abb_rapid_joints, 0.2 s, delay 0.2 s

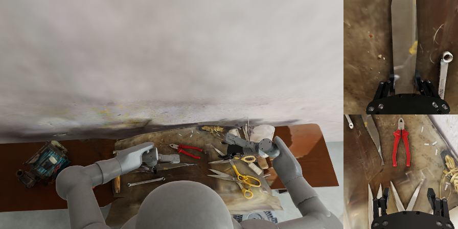R joints 20 61 -42 -84 24 8 52, 403 -256 151, 22 63 -75, 94 -34 0, 68. L joints -58 25 104 -76 -26 48 -33, 360 95 15, 0 -7 -100, -100 -6 0, 34. Camera 61 15 1352, 42 -2 -91, -4 -100 0
T_ROB_R: MoveAbsJ [19.7,61.3,-42.3,-83.7,24.3,8.4,52.3], vmax, fine, tool0;
T_ROB_R: g_MoveTo 67.9;
T_ROB_L: MoveAbsJ [-57.7,24.8,104.4,-76.4,-26.1,47.6,-32.9], vmax, fine, tool0;
T_ROB_L: g_MoveTo 34.2;

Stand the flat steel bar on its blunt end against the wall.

T_ROB_R: g_MoveTo 69.0;
T_ROB_L: MoveAbsJ [-61.8,28.2,103.7,-84.0,-27.1,52.0,-34.7], vmax, fine, tool0;
T_ROB_L: g_MoveTo 0.0;
